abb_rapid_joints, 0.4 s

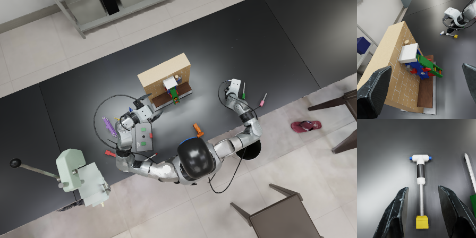R joints -4 -67 -5 -5 103 34 -52, 290 -379 49, 56 -43 -71, -61 -79 0, 34. L joints -82 69 -19 -4 -52 45 -63, 301 58 322, 29 -90 -31, -91 -17 -37, 82. Camera 17 69 1189, 20 -8 -98, -41 -91 -1
T_ROB_R: MoveAbsJ [-4.2,-67.5,-5.1,-4.6,102.9,34.2,-51.6], vmax, fine, tool0;
T_ROB_R: g_MoveTo 33.8;
T_ROB_L: MoveAbsJ [-81.8,68.6,-19.3,-4.4,-52.4,45.1,-63.1], vmax, fine, tool0;
T_ROB_L: g_MoveTo 81.8;

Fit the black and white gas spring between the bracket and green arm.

T_ROB_R: MoveAbsJ [-6.8,-64.8,-2.6,-0.3,97.5,34.3,-47.4], vmax, fine, tool0;
T_ROB_R: g_MoveTo 32.7;
